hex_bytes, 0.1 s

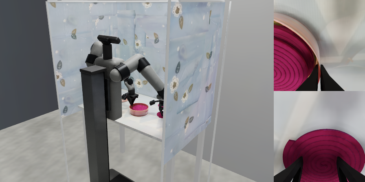R 209 836 1759, 0 100 -1, 10 1 99, 51. L -43 795 1853, 1 100 0, -76 1 65, 3. Camera 852, 0 34 94, 100 0 0

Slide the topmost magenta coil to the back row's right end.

7E27F68008008008006C7800800800800800800FFF
